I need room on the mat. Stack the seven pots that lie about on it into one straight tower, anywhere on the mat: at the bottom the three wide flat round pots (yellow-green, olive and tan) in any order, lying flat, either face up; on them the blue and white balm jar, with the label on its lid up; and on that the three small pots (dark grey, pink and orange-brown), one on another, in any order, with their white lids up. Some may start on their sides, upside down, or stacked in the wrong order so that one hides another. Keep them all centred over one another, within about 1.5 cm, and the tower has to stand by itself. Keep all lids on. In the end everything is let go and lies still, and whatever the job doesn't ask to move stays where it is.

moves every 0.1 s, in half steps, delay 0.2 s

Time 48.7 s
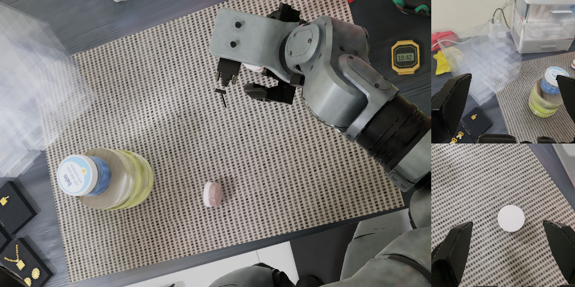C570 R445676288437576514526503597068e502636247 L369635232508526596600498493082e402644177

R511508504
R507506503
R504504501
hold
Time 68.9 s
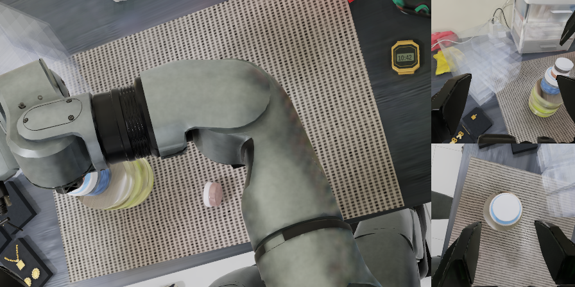C570 R400644254458587473451503587051e459611264 L368635232508527596600498493082e402644177

hold
R503504506502500502500e507502503
R513516516507500503500e520506507
R527534525511500502500e539514513
R544556530514500501500e558518516
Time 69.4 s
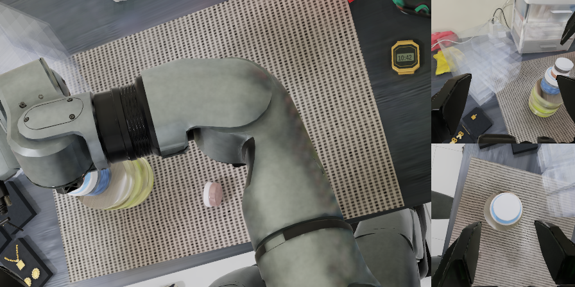C570 R401643254458587474451502587051e461611264 L368635232508527596600498493082e402644177

R560570526514500501500e574522515
R574578513510500500500e585522511
R584582493e592520503
R590582471498500500500e595514495
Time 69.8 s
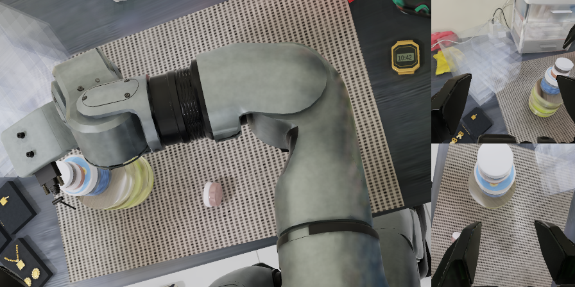C570 R410653262456588483454495589051e472614267 L368635232508527596600498493082e402644177

R593574452492504499500e594510489
R586562439486506501500e584504482
R575548435484508501500e570502481
R560534440484508499500e554500482
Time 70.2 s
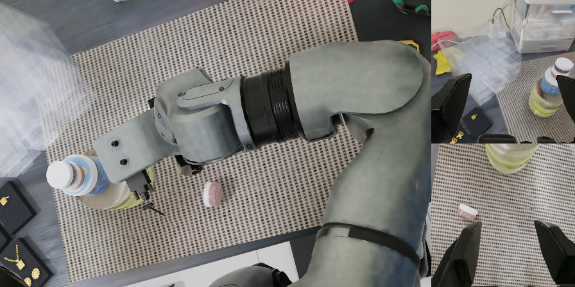C570 R427667259457589485458495591051e489616266 L368635232508527596600498493082e402644177

R538522452486506501500e532500488
R519512472492502499500e515500493
R507508482
R504506489
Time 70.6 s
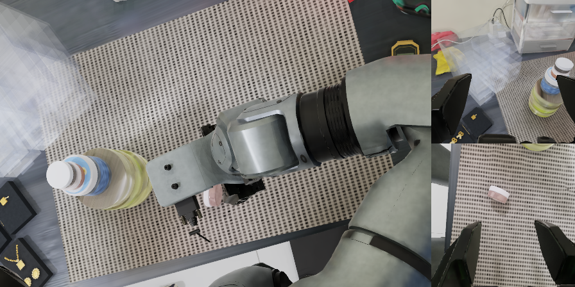C570 R437672252456588481463501593051e498616264 L368635232508527596600498493082e402644177

R504506489
R504506489
R504506491
R505506493
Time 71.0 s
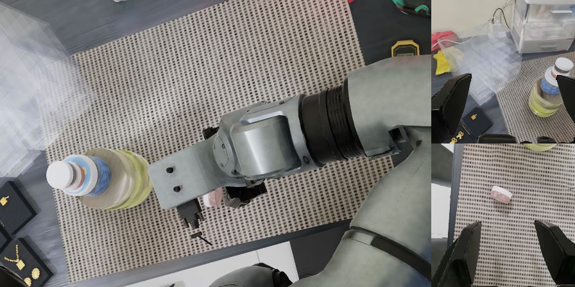C570 R437672251455587481463501593051e498615264 L368635232508527596600498493082e402644177

R503504495
hold
hold
hold
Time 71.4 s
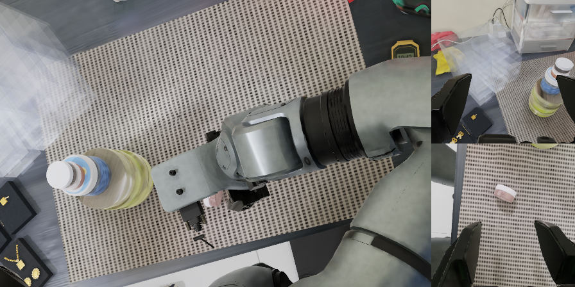C570 R437673250456588480463503593051e498616263 L368635232508527596600498493082e402644177

R491508498501506496500
R484514493502512489500
R482520493501518484500
R487524505505522481500
R489526506505524481500
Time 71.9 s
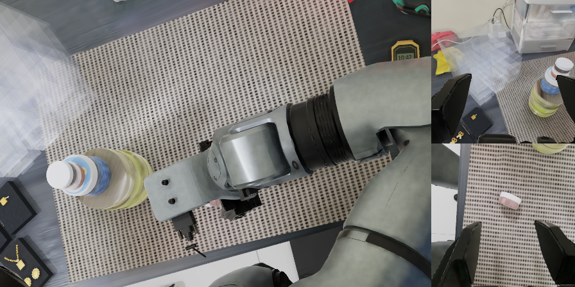C570 R435674248458589480465504593051e494619264 L368635232508527596600498493082e402644177

R489526506505524481500
R491526508505524481500
R491524508505522481500
R491526508505522481500e458514492
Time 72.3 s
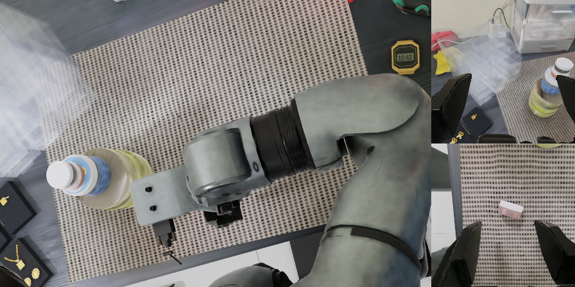C570 R431678246465593487476505597051e486626262 L368635232508527596600498493082e402644177

R491528506505520481500e458508494
R494530501503520481500
R493532497501520482500
R499530504501518482500
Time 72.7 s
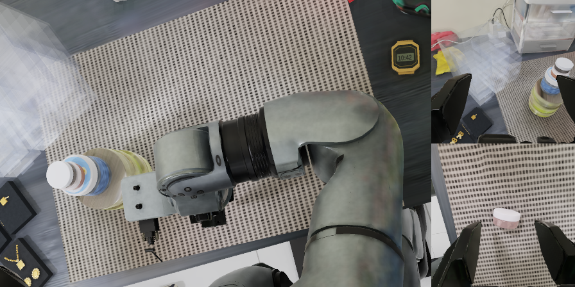C570 R428682247472596493487503599051e478629260 L368635232508527596600498493082e402644177

R498526509503518485500e471494499
R501522506502514487500e479488506
R500518500500512490500
R502512498499506492469
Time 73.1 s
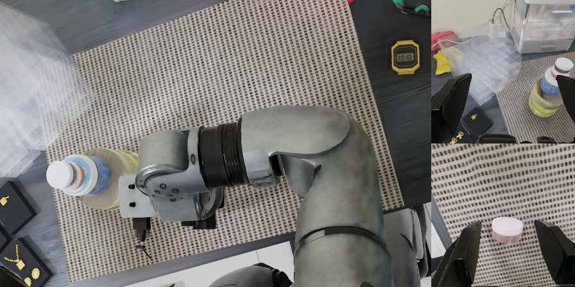C570 R427687247480598498497502600051e472631257 L368635232508527596600498493082e402644177

R502506500499504496469
R502504502500502498481
R502502500500500498492
R502502500500500498492
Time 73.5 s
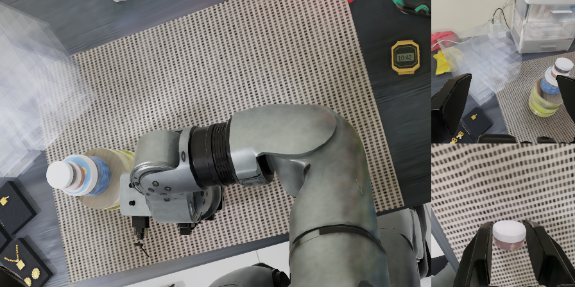C570 R427688247483598498501502600028e470630258 L368635232508527596600498493082e402644177

R502502502500500498492
R500486502501500504490
R500472502500500510490
R493452497499500527490e541484521
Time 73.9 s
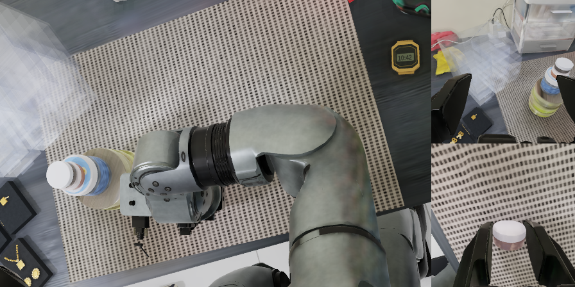C570 R427688247483599498501502600028e471630258 L368635232508527596600498493082e402644177

R484442493499498539490e557482522
R480440490499496547490
R477440486499496549490
R472436493499496551490
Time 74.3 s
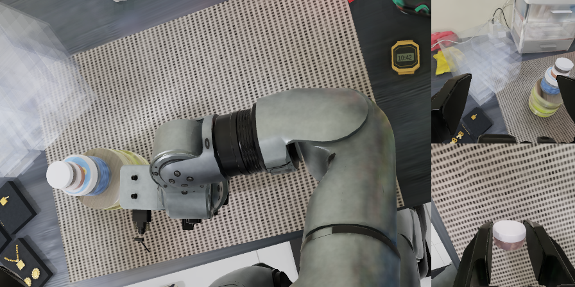C570 R427682249470595499503501600028e478628261 L368635232508527596600498493082e402644177

R467432496502496553490
R465434498502498553490
R465434498502498553490
R465432500504498552490
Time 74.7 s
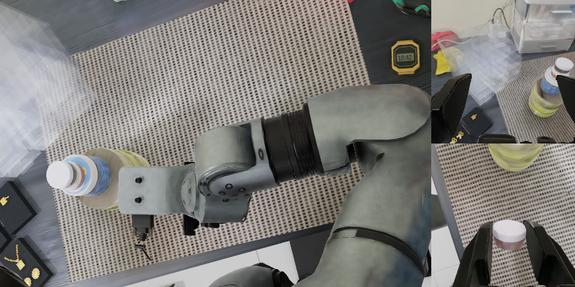C570 R425673248446584498502503600028e490627260 L368635232508527596600498493082e402644177

R464432501504498552490
R464432501504498552490
R464432503504498552490
R464432505506498552490
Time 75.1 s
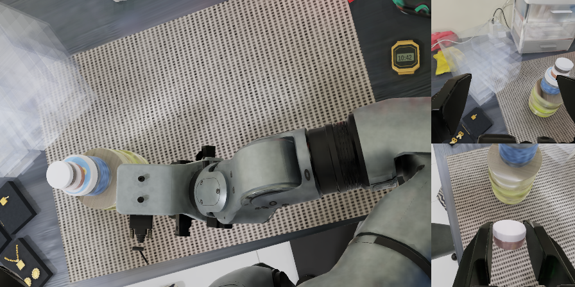C570 R420664248425566499502504600028e498627257 L368635232508527596600498493082e402644177

R464434503506498552490
R464436505505498550490
R467444510505500548490
R465444509505500548490
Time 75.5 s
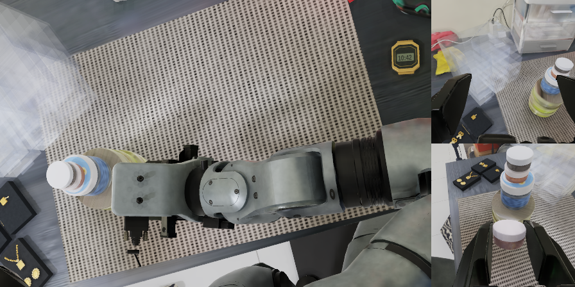C570 R415654248409542499500504600028e502629253 L368635232508527596600498493082e402644177

R465446511505500548490
R467448510505500548490
R469448510505502548490
R469450510505502548490
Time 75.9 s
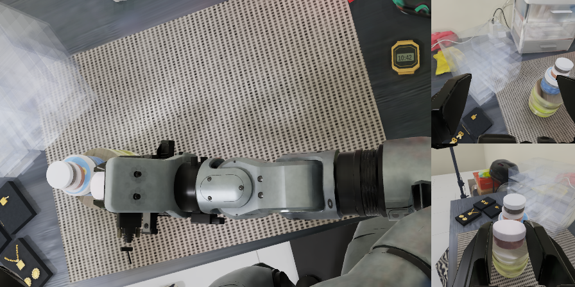C570 R409645249401515499500503600028e501634249 L368635232508527596600498493082e402644177

R469452508504500546490
R483470507504500530490
R497486505503500514490
R502494502
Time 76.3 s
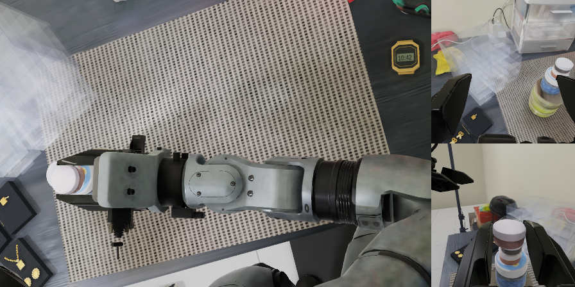C570 R403637251401488500500502600028e495639246 L368635232508527596600498493082e402644177

R502496500
R502496500
R502496498
R502496498
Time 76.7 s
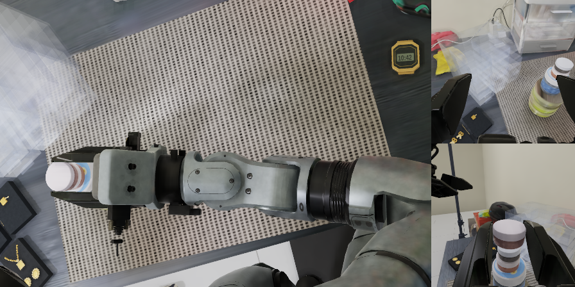C570 R402637251401485500500502600028e494640246 L368635232508527596600498493082e402644177

R502496498
R500496498
R500496498
hold
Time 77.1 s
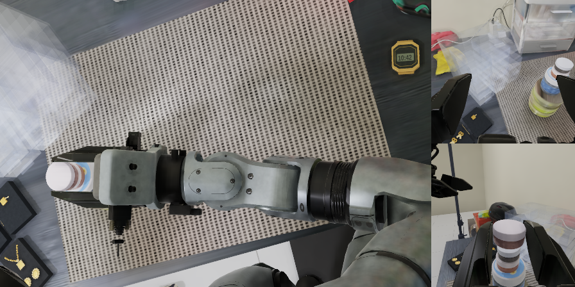C570 R402636251401484500500501600028e494640245 L368635232508527596600498493082e402644177

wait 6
R488502502
R478502504
R471510507
R470520512501504494490
R474528511501502494490
R476532511
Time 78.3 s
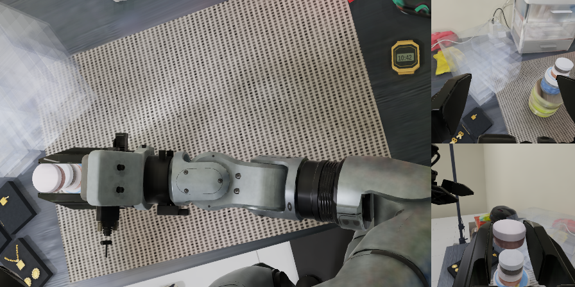C570 R399635251402482499499501600028e491640246 L368635232508527596600498493082e402644177

R483536509
R491534504
R496532503
R498528500
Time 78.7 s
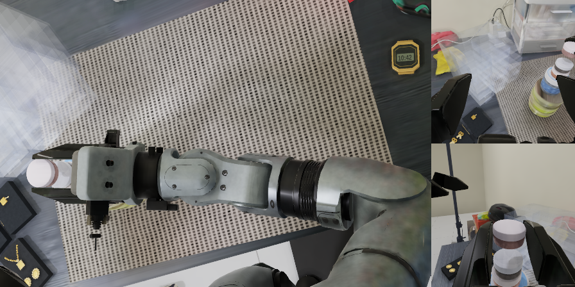C570 R395639252401483500500501600028e487642245 L368635232508527596600498493082e402644177

R498522500
R498518498
R498514498500500498525
R500512498500500498525
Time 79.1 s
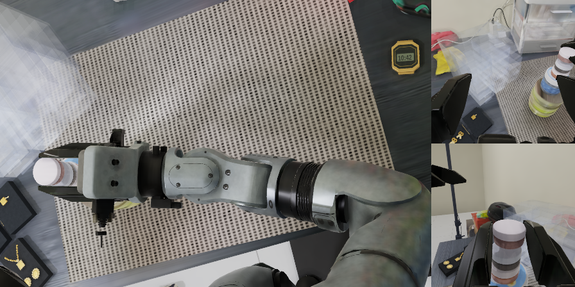C570 R395641253401483500500501600028e486642245 L368635232508527596600498493082e402644177

R500510498500500498516
R500512498
R498512498
R498508498
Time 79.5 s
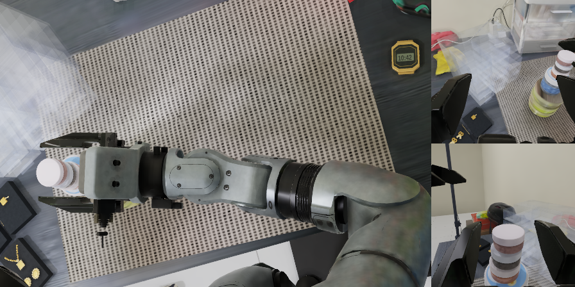C570 R395642253402483500500501600051e485642244 L368635232508527596600498493082e402644177

R500504498
R504492499500500498500
R510480500
R524456498500500488500
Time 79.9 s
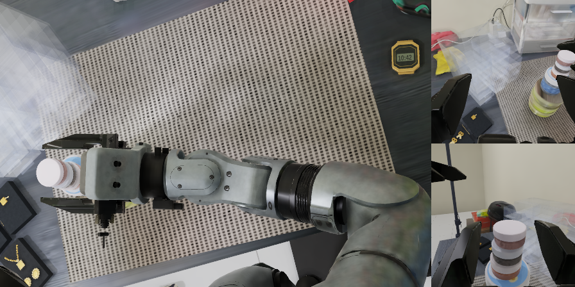C570 R395643252401484500500501600051e486642245 L368635232508527596600498493082e402644177

R536436495498500480500
R550422493497498472500
R555416490495498472500
R553428490497498474500
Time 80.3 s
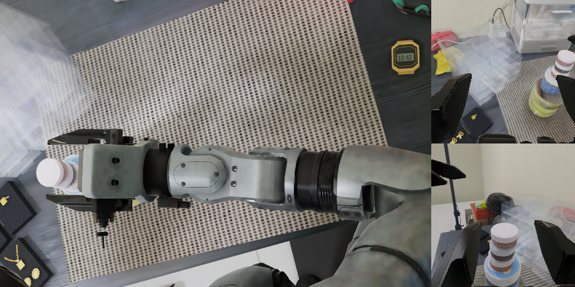C570 R400638253400495501501500600051e493637249 L368635232508527596600498493082e402644177

R546438487496498478500
R526460489498498488500
R513478494
R502490500
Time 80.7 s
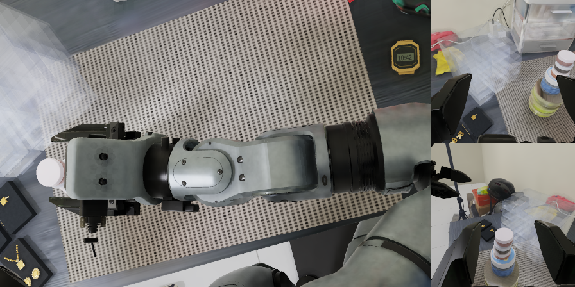C570 R409627252401511500500501600051e501627256 L368635232508527596600498493082e402644177

R503492504
R501494504
R501492504
R500494502
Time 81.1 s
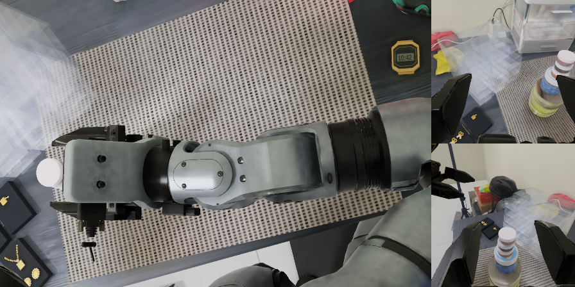C570 R409626252401512499499502600051e501626257 L368635232508527596600498493082e402644177

R500496500
hold
hold
hold
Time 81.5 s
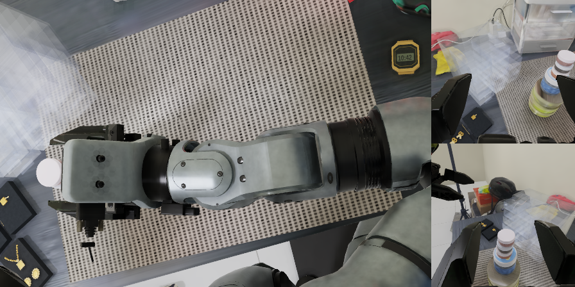C570 R409625252401511500500502600051e501626257 L368635232508527596600498493082e402644177

hold
hold
hold
hold
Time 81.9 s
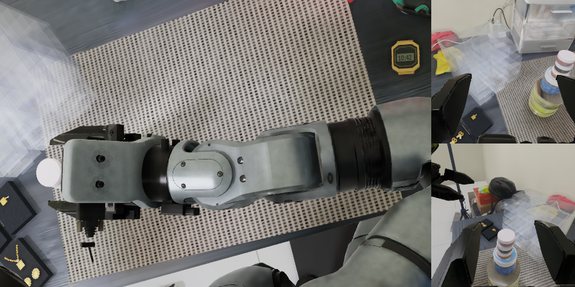C570 R409625252401511500500502600051e501626257 L368635232508527596600498493082e402644177

hold
hold
hold
hold
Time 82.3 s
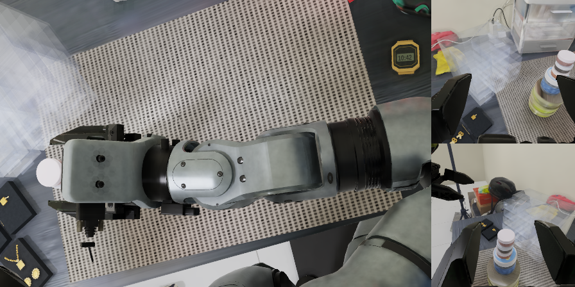C570 R409625252401511500500502600051e501626257 L368635232508527596600498493082e402644177

hold
hold
hold
hold
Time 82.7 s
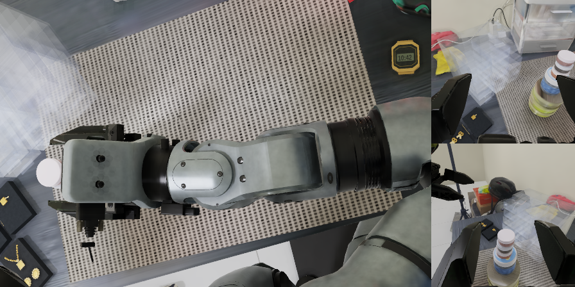C570 R409625252401511500500502600051e501626257 L368635232508527596600498493082e402644177

done
